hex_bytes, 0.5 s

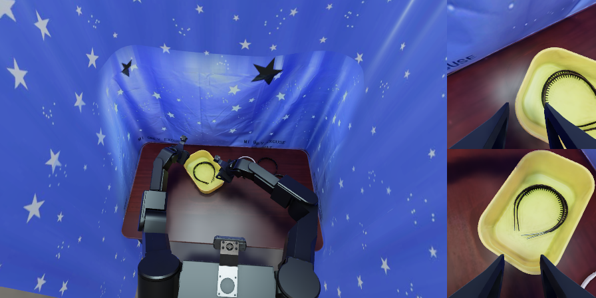R 8 1149 645, -57 79 23, 41 3 91, 39. L -174 1156 765, 36 76 54, 85 -3 -53, 39. Camera 1283, 2 82 57, 100 -3 0

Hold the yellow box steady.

done
